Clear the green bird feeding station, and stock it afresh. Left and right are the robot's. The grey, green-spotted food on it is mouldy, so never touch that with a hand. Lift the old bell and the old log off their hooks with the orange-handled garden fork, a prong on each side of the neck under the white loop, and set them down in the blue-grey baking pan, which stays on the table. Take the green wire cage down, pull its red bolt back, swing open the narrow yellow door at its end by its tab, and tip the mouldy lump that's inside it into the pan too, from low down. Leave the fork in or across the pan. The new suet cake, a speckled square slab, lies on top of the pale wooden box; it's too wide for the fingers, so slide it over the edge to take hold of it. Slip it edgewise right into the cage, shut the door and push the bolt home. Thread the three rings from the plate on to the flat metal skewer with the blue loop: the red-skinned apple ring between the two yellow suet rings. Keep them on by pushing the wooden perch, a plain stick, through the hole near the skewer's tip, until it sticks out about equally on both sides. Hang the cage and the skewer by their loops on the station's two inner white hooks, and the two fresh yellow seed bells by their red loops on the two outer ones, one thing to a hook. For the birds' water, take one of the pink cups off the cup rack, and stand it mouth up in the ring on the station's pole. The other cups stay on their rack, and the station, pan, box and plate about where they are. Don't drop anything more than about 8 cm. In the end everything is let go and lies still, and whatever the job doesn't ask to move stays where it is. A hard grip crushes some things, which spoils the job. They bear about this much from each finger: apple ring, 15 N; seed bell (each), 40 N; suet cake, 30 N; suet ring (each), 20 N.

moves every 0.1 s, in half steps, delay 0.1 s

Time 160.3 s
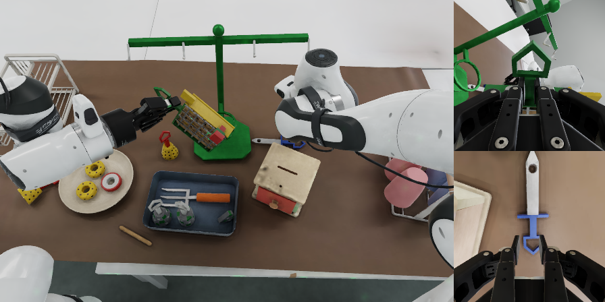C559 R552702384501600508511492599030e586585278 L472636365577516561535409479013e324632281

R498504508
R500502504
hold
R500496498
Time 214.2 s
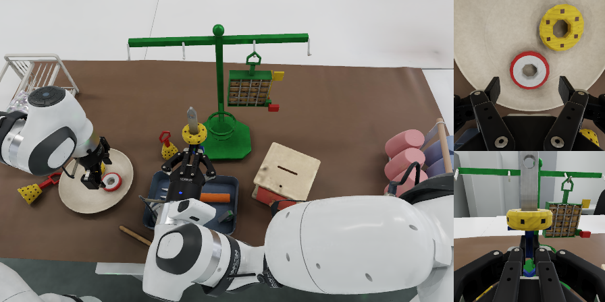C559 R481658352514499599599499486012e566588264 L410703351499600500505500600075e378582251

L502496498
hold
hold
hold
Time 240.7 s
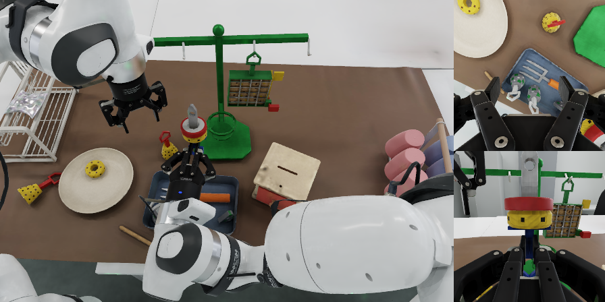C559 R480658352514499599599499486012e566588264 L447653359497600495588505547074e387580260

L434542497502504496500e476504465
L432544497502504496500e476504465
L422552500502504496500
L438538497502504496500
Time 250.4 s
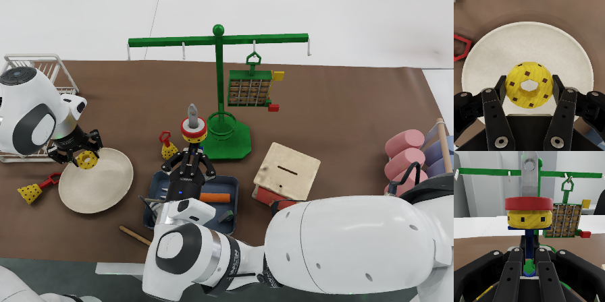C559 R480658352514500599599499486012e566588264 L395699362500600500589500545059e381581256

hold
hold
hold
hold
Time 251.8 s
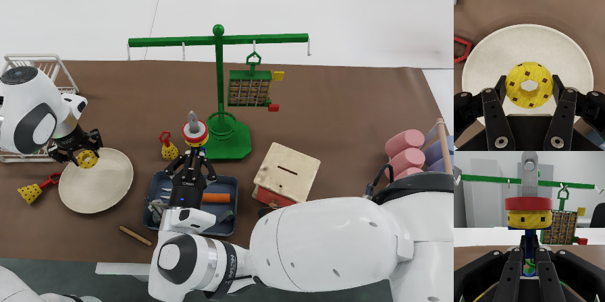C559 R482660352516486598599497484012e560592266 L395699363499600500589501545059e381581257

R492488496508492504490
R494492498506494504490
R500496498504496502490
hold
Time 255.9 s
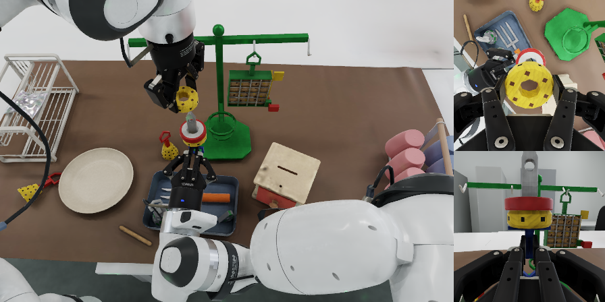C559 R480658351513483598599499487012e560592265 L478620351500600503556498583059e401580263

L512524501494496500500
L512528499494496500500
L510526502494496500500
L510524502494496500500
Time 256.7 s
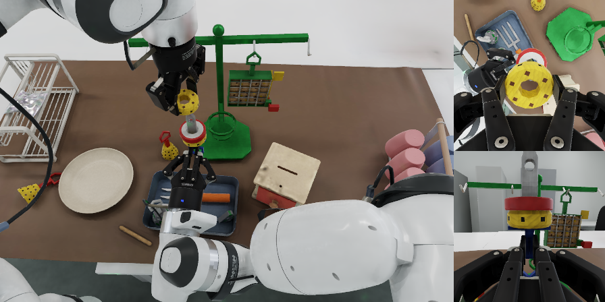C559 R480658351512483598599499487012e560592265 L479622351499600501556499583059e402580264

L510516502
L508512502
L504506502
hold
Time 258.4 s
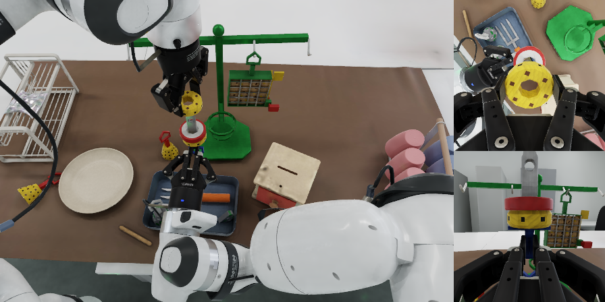C559 R480658352512483598599499487012e560592265 L480624351500600500554500584059e403580264

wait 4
L500504500
L500506500
L500512500
L500516500
L500518500
L502518502
L502514502
L502510504
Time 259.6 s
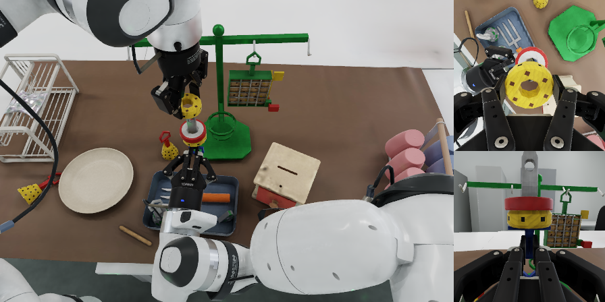C559 R480658351513483598599499487012e560592265 L480625351499600499554501584059e403580264

L504508504
L504508504
L504512504
L502514504
L500520502
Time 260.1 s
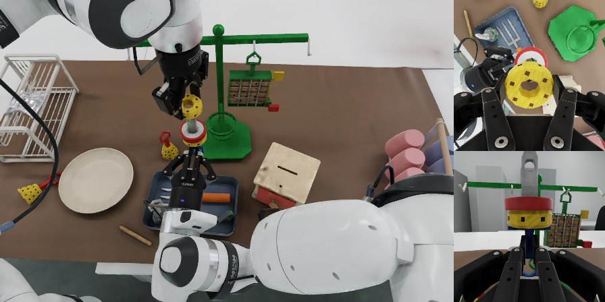C559 R480658351513483598599499487012e560592265 L480626351499600499554501584059e403580264

L500524502
L500528500
L498530498
L498532498
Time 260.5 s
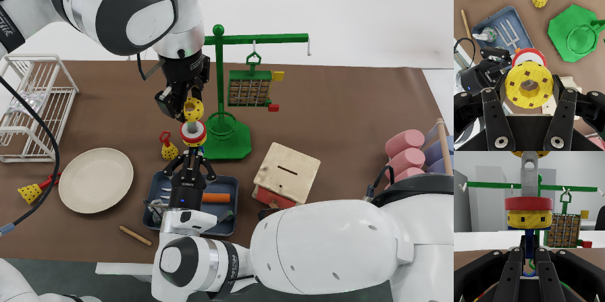C559 R480658351513483598599499487012e560592265 L480629352499600499554501584059e402580264

L496532496
L496534496
L496532496
L496526496
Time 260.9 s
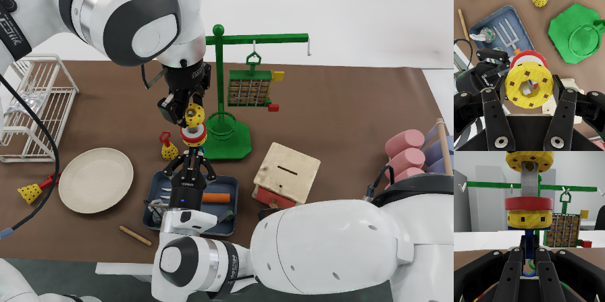C559 R480658352513483598599499487012e560592265 L481635352499600499554501584059e402580264

L496522496
L498518496
L498518496
L498516496
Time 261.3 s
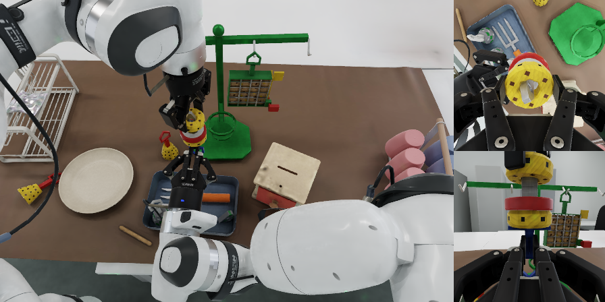C559 R480658351513483598599499487012e560592265 L480638352499600499554501584059e402580263

L498516496
L498514496
L498508496
L498504496
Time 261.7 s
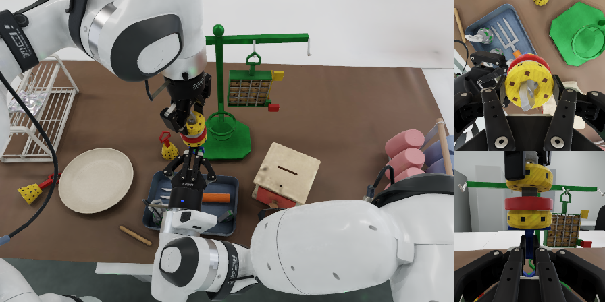C559 R480658351513483598599499487012e560592265 L480641352499600499554501584059e401580263

L498500498502500498516
L498498498502500498516
L498498498502500498515
hold
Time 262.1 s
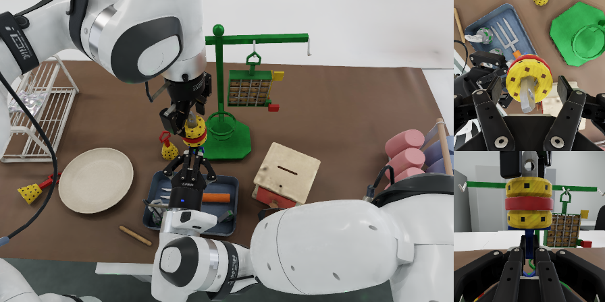C559 R480658351513483598599499487012e560592265 L480641352499600499554501584073e401580263

hold
hold
hold
hold
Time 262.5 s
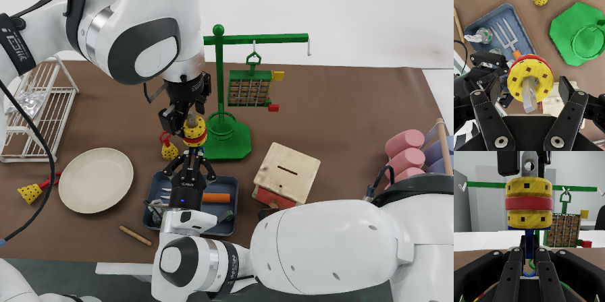C559 R480658351513483598599499487012e560592265 L480641351500600500554500584075e400580262

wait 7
L502486502
L502474502
L502444502
L500418500
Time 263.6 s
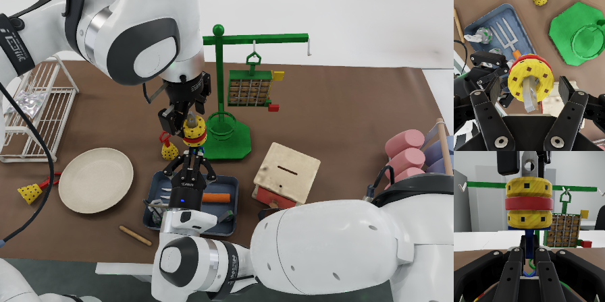C559 R480658351513483598599499487012e560592265 L480640351500600500554500584075e400580262

L488396491498500500460
L477386483498500502460
L450396466496500502460
L428406451496498502469
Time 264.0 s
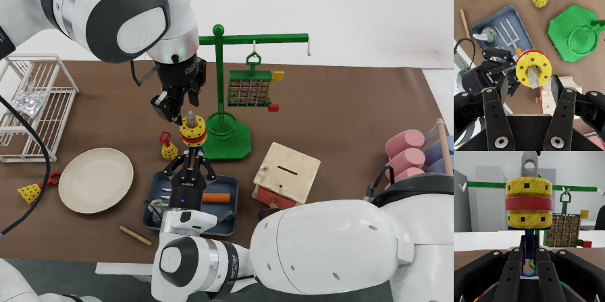C559 R480658351513483598599499487012e560592265 L478628350501600501554499584050e399579261

L413434444496498502485
L409454442496500502494
L409472440
L430492455
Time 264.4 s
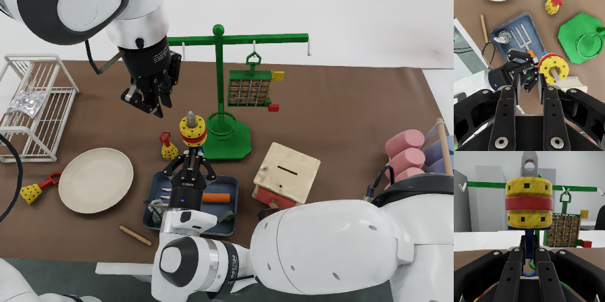C559 R480658351513483598599499487012e560592265 L468617342500600500553500585026e394579255

L430502453496500502500
L424508451
L413508446
L428506455
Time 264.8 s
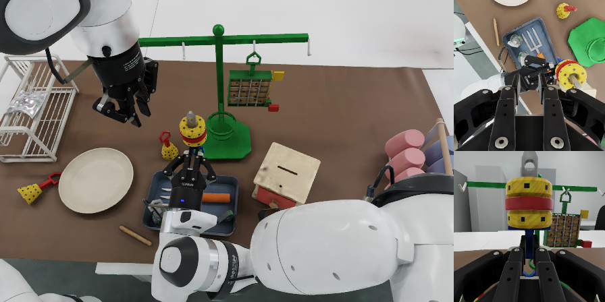C559 R480658351513483598599499487012e560592265 L459616336500600498552501585026e388580248

L424508451498500504500
L418512448
L414514448
L416536452498500506500e463526428
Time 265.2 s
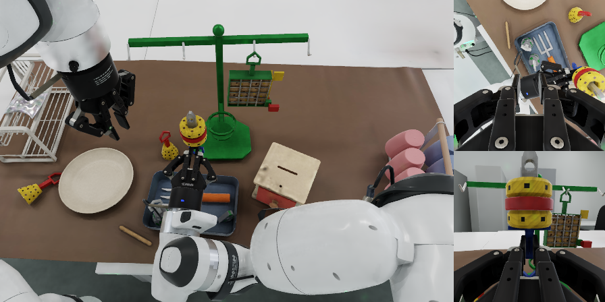C559 R480658351513483598599499487012e560592265 L450616329500600497551503586026e381582241

L420556456e463530426
L432560465500500506500
L449574476
L463584486502500504500
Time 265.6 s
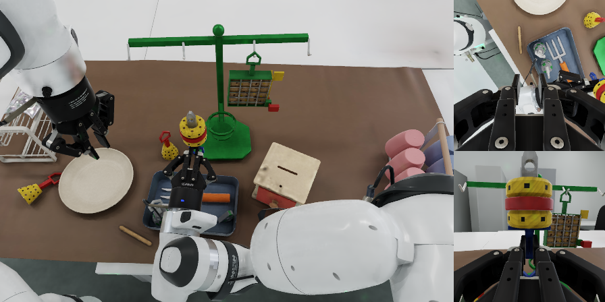C559 R480658351513483598599499487012e560592265 L440623322500600494551505586026e376586233

L470594491
L474574495
L474574495
L472576495504500504500
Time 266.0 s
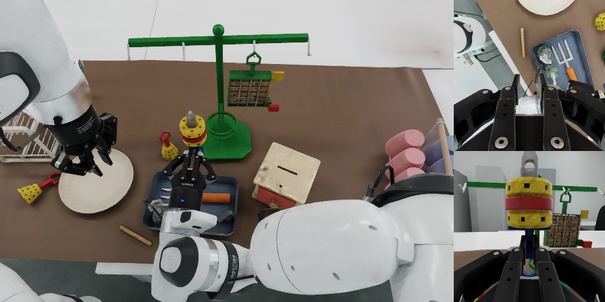C559 R480658351513483598599499487012e560592265 L438635320499600493550507586026e373588228

L470584495
L470566497504500504500e497516468
L470570497e499516468
L470572497504500504500
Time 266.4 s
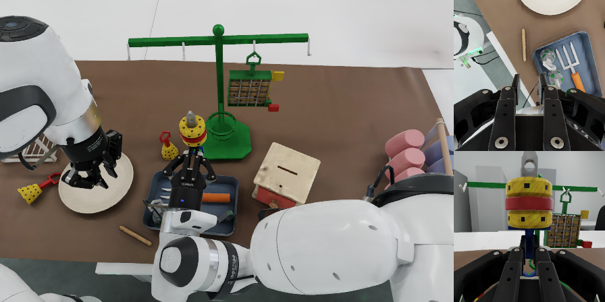C559 R480658351513483598599499487012e560592265 L437647319499600492549508587026e372590226

L470582495504502506500
L474566495504502506500
L474568495504502506500
L474570497504502504500
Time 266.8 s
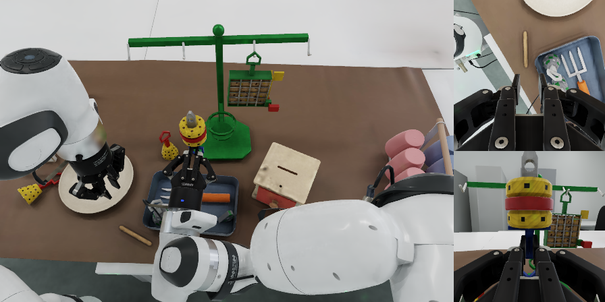C559 R480658351513483598599499487012e560592265 L435659318498600491548509587026e372591224

L472580497504502504500
L474562497504502504500
L472566497504502504500
L472568499504502504500
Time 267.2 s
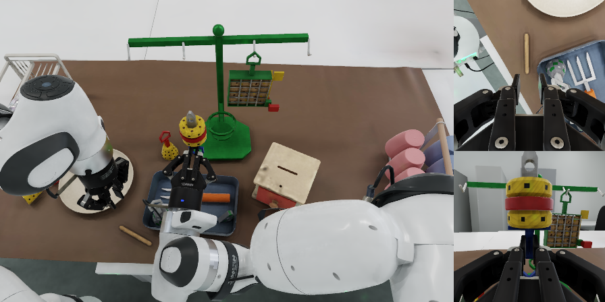C559 R480658351513483598599499487012e560592265 L434671317498599490547510588026e372591223

L470578499504502504500
L472560499504504504500e507506484
L472564501504504504500e511504485
L472568501504504506500
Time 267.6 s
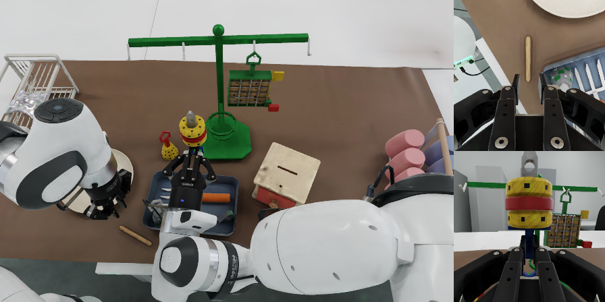C559 R480658351513483598599499487012e560592265 L432683315498599489546511588026e372591222

L474572501504504506500
L478558501504504506500
L480550505502504506500
L482542509502506506500
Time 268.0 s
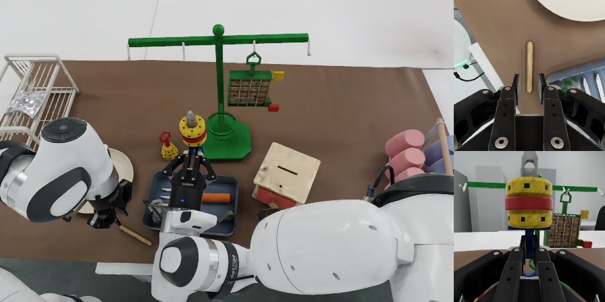C559 R480658351513483598599499487012e560592265 L430693314498599490545510589026e373591222

L484538511502506506500
L484536511502506506500
L484530511502506508500
L485524513502506508500
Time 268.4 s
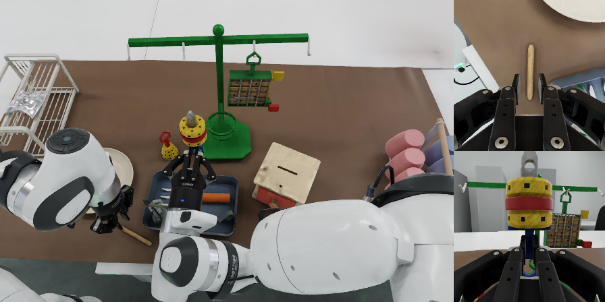C559 R480658351513483598599499487012e560592265 L430699313498599490545510589026e374590223

L485514513502506508500
L487512515502506508500
L487512515502506508500
L487514515502506506500
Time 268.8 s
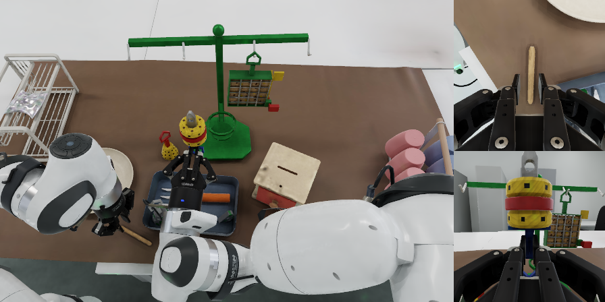C559 R480658351513483598599499487012e560592265 L430702313498599490545510589026e375590224

L485516515502506508500
L485510515502506508500
L487506515502506508500
L487500515502506506500
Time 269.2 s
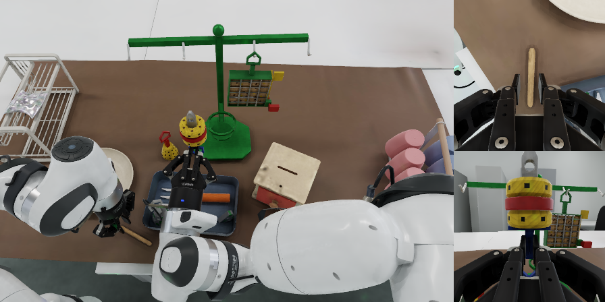C559 R480658351513483598599499487012e560592265 L429705313498599490545510589026e375589225

L487498517502506506500
L487498515502506506500
L487498515502508506500
L489498515502506508500
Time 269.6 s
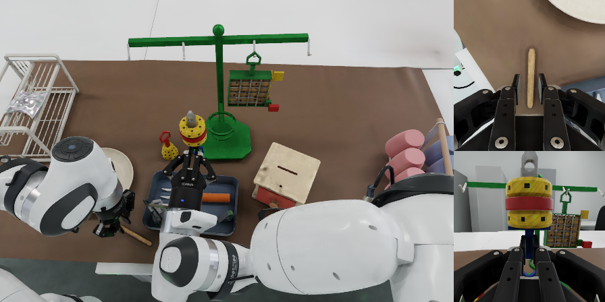C559 R480658351513483598599499487012e560592265 L429705313498599490545510589026e376589225

L491498512502506506500
L494496510
L498496508
L500494506
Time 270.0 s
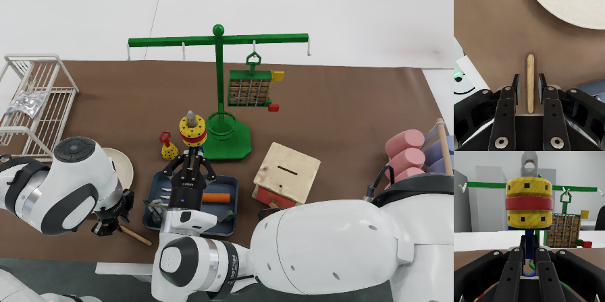C559 R480658351513483598599499487012e560592265 L428705314496600491547510588026e377589225

L502496504
hold
hold
hold
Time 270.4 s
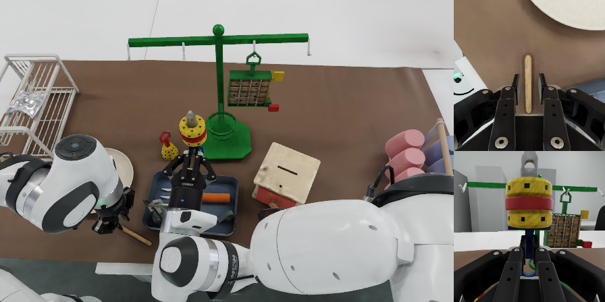C559 R480658351513483598599499487012e560592265 L428705315495600491547510588026e377588226

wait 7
L500508496
L500516496
L498530494
L498542494
L498548494
L498548496
